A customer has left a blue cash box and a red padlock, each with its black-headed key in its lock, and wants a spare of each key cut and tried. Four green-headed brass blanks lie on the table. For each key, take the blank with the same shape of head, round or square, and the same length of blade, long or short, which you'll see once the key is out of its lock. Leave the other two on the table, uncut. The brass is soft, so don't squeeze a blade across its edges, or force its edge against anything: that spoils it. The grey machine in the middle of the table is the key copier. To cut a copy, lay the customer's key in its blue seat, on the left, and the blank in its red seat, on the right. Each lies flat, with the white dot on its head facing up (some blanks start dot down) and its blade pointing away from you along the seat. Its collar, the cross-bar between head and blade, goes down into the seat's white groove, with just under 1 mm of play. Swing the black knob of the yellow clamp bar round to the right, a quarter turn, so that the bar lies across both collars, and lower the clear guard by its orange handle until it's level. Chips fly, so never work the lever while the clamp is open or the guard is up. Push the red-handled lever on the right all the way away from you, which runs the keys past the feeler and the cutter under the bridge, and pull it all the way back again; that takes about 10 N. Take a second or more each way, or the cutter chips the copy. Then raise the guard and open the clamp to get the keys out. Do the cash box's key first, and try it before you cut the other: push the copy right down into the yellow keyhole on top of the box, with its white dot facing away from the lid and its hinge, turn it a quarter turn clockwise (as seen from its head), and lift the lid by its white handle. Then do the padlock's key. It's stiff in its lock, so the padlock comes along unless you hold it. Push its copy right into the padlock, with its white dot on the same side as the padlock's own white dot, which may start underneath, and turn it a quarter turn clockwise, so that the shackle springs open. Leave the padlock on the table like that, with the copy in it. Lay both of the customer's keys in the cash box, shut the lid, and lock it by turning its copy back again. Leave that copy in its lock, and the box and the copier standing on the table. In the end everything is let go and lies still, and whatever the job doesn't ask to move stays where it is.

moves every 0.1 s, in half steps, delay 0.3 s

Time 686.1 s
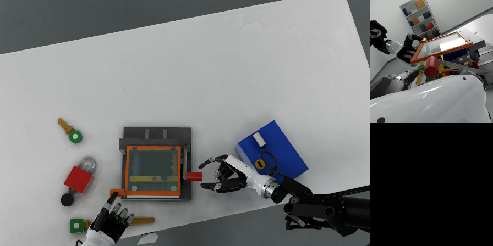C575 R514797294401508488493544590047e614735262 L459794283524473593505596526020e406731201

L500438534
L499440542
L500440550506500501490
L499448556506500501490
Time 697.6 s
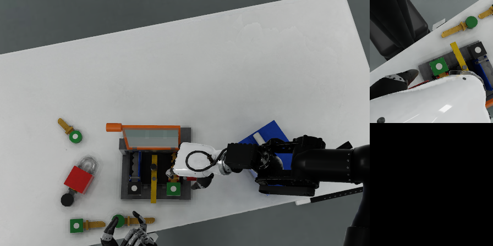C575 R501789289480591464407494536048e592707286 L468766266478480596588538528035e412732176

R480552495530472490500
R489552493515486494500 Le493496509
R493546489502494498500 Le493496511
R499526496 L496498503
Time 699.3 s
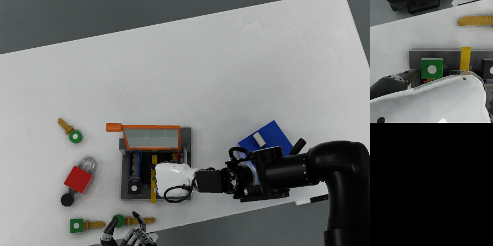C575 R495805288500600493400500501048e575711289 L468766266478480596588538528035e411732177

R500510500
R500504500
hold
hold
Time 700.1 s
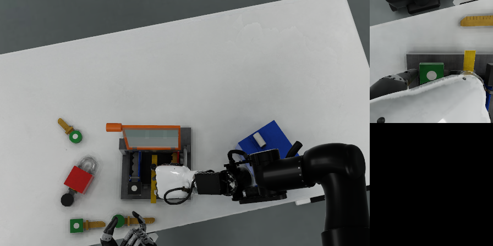C575 R495809287500600493400500501041e573714288 L468766266478480596588538528035e411732177

R500500500500500500470
hold
hold
hold
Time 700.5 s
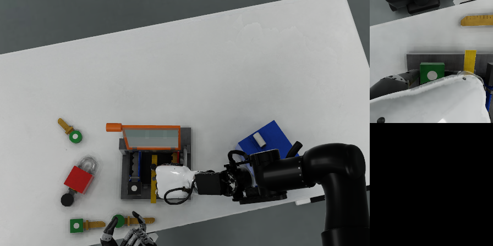C575 R495809287500600493400500501035e574714288 L468766266478480596588538528035e411732178

hold
R500480498 L504496515494504497492
R501458496 L508494529491506493492
R497430477493504505490 L506486545493506493500
R492412467487510508490 L503484553495504495500
R484422482469520518490 L500484546
R478442499456530527490 L499488536
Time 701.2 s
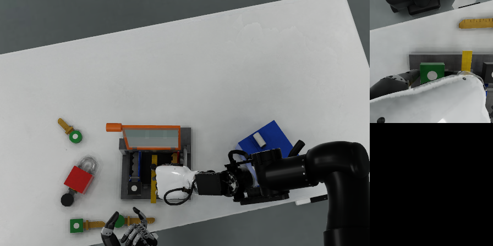C575 R495802285499600491400499503035e576711288 L469766271480487597590537523033e410732180

R482458512450536528490 L499494520
R481462510448536530490 L501496508
R478466513448536530490
R478470511446534529490
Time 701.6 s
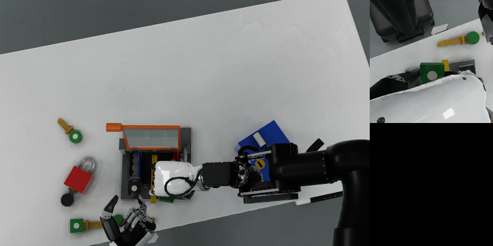C575 R491789282482593468403488520035e583709288 L468764278481488597591536522033e409733184

R479470509446534529490
R477472509446534527490
R475472507446532527490
R471472506446532527490
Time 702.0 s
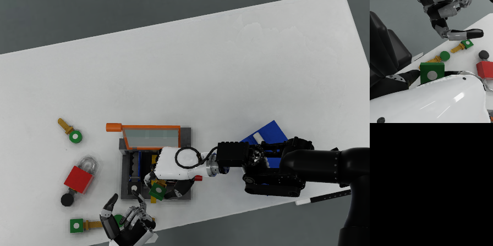C575 R486781283453568444415482549035e590717285 L468764279481488597591536522033e409733185

R469472506444532527490
R469472504444530527490
R469474504444530527490
R467474506444530529490
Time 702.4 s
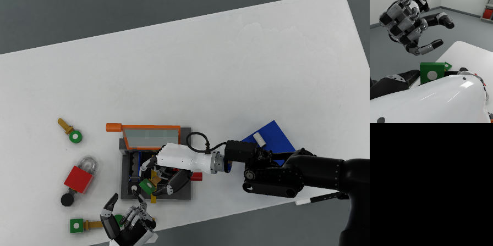C575 R480774286428532438433492574035e593727281 L468764279481488597591536522033e409733185

R467474504444528527490
R467474504442528527490
R469478504449526524490
R472480500455520520490
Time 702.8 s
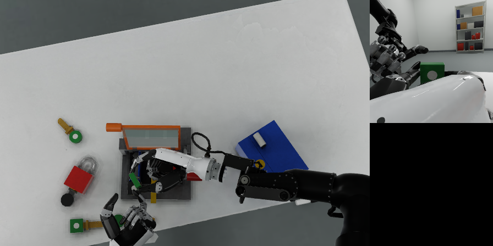C575 R474768288413492452451514586035e591738275 L468764279481488597591536522033e409733185

R480484499468514516490
R486488498478512513490
R492494499489506507490
R496496498
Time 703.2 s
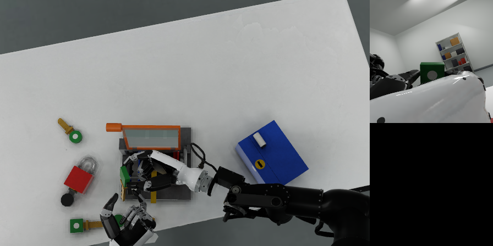C575 R468764290410465475462537585035e588747268 L468764279481488597591536522033e409733185

hold
hold
hold
L497500510502504500500
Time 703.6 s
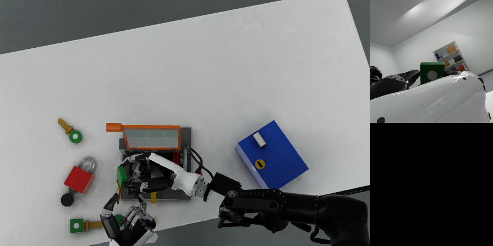C575 R467763290410460481464542583035e587750266 L468764279481488597591536522033e409733185

L493500521502506502500
L490498529
L494496529
L497496524
L498496518
L497498510
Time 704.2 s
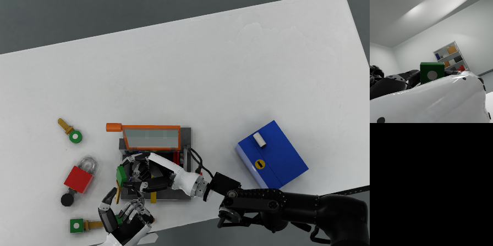C575 R467763290410460481464542583035e587750266 L467764283484487598591537520033e409733187

L498500504
hold
hold
L498500502500500500470
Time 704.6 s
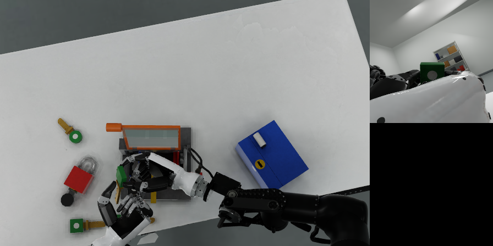C575 R467763290410460481464542583035e587750266 L467764285484487598591537520033e409734189

L498500502500500500470
L500500500502500500494
L500500500502500500494
L500500500500500500494
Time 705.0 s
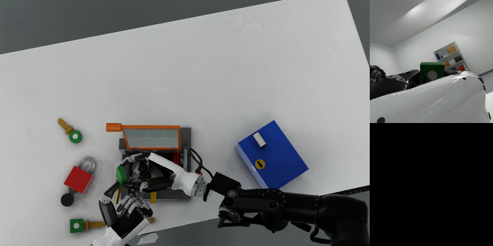C575 R467763290410460481464542583035e587750266 L467764286484487598591537520010e409734189

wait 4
R500502500500500500527
R500502500500500500527
R500500500500500500517
R500500500500500500505
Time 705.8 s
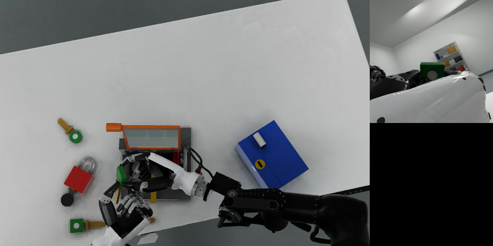C575 R467763290410460481464542583035e587750266 L467764286484487598591536520010e409734189

hold
hold
hold
R520508505
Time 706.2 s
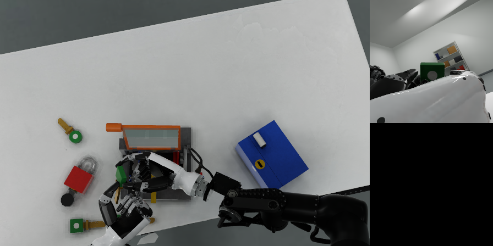C575 R467763290410460481464542583050e587750266 L467764286484487598591536520010e409734189

R541516509498500500500
R545518514471504494500
R536514515445506491500
R523502509435506491500 L496500503507500511494
R515498510431508491500 L493500507511498522494
R509494507431508491500 L486502512519494539494
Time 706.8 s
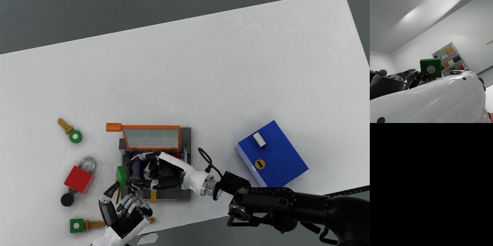C575 R473765292409459488466555576050e592749265 L467764286484487598591536520010e409734190

R509494505431506491500 L484502514526494552494
R509494507433506491500 L482502518529492558494
R509492509433506491500 L484500518530490560494
R507492509433506491500 L488498519532490561494
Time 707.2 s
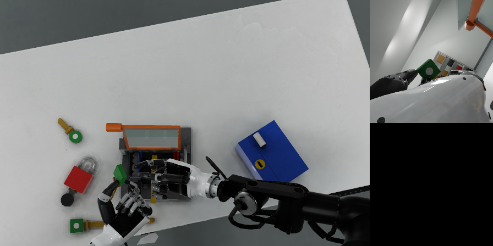C575 R476766293407467514474588539050e596747265 L465764287487473595581553526010e409734191

R505492509433506491500 L494498517530488560494
R494494513439506492500e485446555 L496500518530486560494
R483492520448506493500e481422570 L498500516530488560494
R476496531475504493500 L498500516528488560494
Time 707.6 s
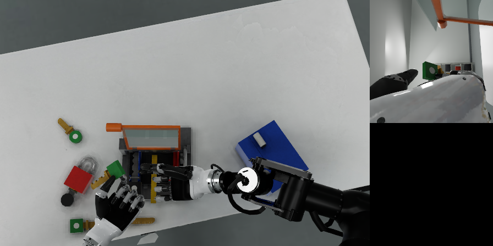C575 R478766294406485531482598490050e594744268 L463765290499448586548575545010e409735193

R464494530 L500500516528486560494
R473498507 L500502516530486560494
R490498499e494472517 L498502514528486560494
Re504464519 L496504514528486560494
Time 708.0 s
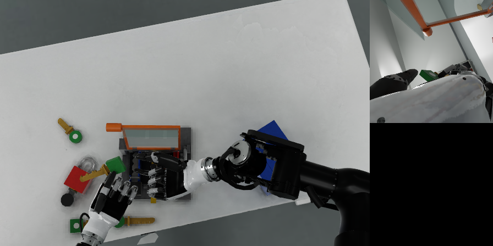C575 R475765298407499537485591462050e590735278 L462765293520435573507576565010e411737195

R503498508 L494504513530488560494
R501498504 L494504511525490554494e525526495
L494504511522490545494e528526489
Re500468516 L498514502514492532494
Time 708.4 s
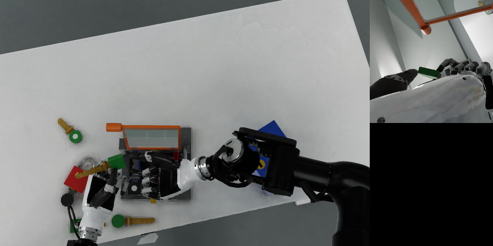C575 R472765298407499536485591462050e587731280 L461766296544435562469554578010e414740198

Re500460518 L498508502511494524494
R503498508 L500502502507498511494e513510492
Le511510491
L502506496
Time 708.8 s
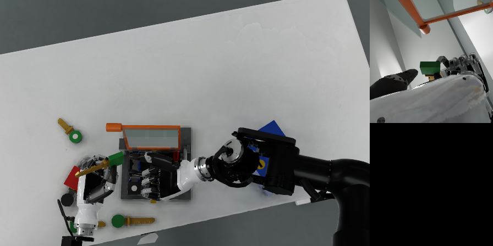C575 R472765298407500536485591461050e588729282 L459766297560443556451529582010e417744197

L502504498
hold
hold
hold
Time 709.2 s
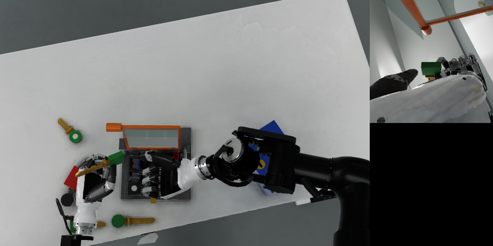C575 R472765298407500536485591462050e588727282 L459766298562443555450526583010e418745197

hold
hold
hold
R489498505
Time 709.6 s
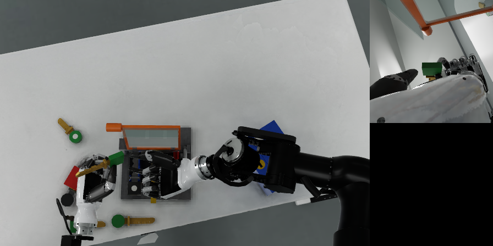C575 R472765298407500536485591462050e587727283 L459766298561443555450526583010e419745197

R479498507502500500500
R471496504504500501500
R471496504e470476514
R475496505e474470517
R481494508504500501500
